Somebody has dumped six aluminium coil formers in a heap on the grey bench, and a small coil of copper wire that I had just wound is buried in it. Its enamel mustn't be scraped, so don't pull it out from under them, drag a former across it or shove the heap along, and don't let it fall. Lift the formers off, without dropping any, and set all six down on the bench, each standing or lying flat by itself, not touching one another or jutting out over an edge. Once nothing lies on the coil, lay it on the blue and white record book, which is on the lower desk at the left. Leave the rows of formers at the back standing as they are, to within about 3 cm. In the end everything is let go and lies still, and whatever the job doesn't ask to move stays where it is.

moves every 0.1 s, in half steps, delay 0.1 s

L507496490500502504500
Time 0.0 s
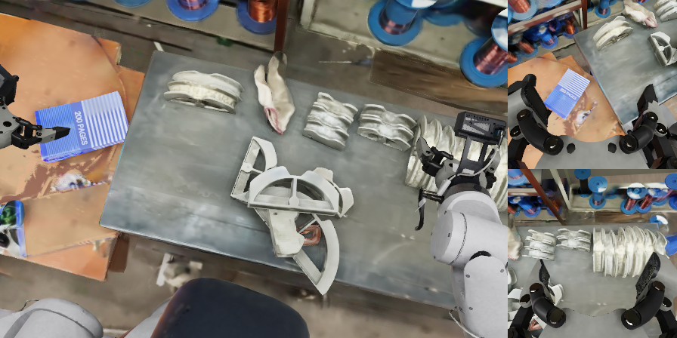C576 R597709314520560577597500475121e607716206 L412703330553559560576498435120e363717236

L513494481499504507500
L551502472496510520500
L581514466492514530500
L609526464488526545500e482404555
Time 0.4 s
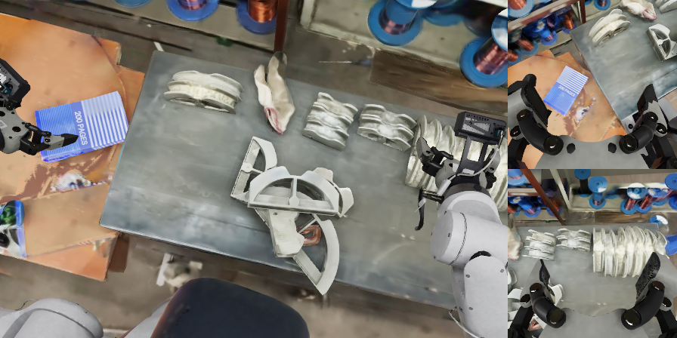C576 R597709314520560577597500475121e607716206 L421703325549567555572505431120e363709241

L621534466484534556500e493366585
L620538468481538558500
L608536472477538555500
L599534476475538549495
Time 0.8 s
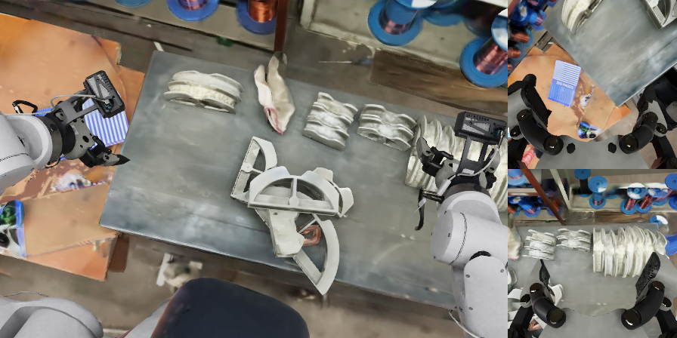C576 R597709314520560578597500475121e607716206 L447710318528591532544517412120e369681260

L595532477476538547495
L598534478472540544500
L603536479469542543500e654372574
L607538479469538537500e671394559
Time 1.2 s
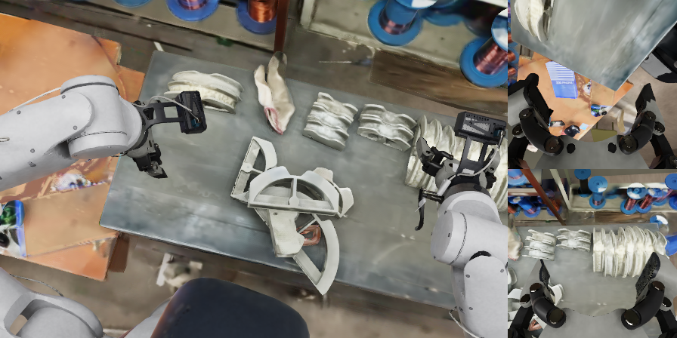C576 R597709314520560577597500475121e607716206 L468717312505600506511506401116e394657277

L606534481471534533500
L617538481476528524500
L626544476482522517500
L630544475491512509500e653494506
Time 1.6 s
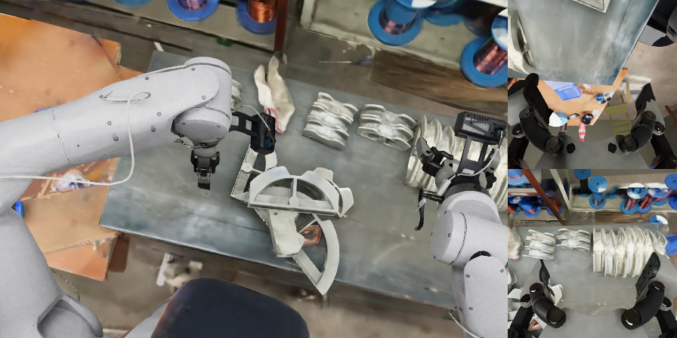C576 R597709314520560577597500475121e607716206 L489723309489599492493491401116e423649284

L630546475e640498492
L620548479
L621552476
L605552475
